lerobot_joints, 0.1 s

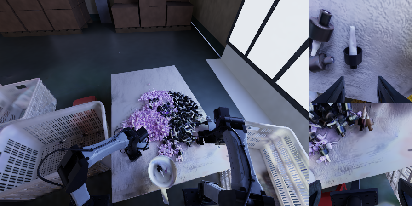R joints -13 74 78 -85 -1 -8, 218 -356 212, 16 -1 -99, -9 -100 0, 98. L joints -48 107 79 -68 0 10, 213 72 71, -6 7 -100, -85 -53 2, 43. Camera -53 -54 856, 67 -3 -75, -6 -100 -2
{"right_j1.pos": -13.1, "right_j2.pos": 73.6, "right_j3.pos": 78.0, "right_j4.pos": -85.4, "right_j5.pos": -1.4, "right_j6.pos": -8.1, "right_grip.pos": 99, "left_j1.pos": -48.0, "left_j2.pos": 106.9, "left_j3.pos": 79.4, "left_j4.pos": -67.8, "left_j5.pos": 0.2, "left_j6.pos": 9.8, "left_grip.pos": 44}

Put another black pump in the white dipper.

{"right_j1.pos": -13.1, "right_j2.pos": 73.6, "right_j3.pos": 78.0, "right_j4.pos": -85.4, "right_j5.pos": -1.4, "right_j6.pos": -8.1, "right_grip.pos": 100, "left_j1.pos": -46.5, "left_j2.pos": 104.4, "left_j3.pos": 77.2, "left_j4.pos": -63.7, "left_j5.pos": 0.2, "left_j6.pos": 13.5, "left_grip.pos": 44}
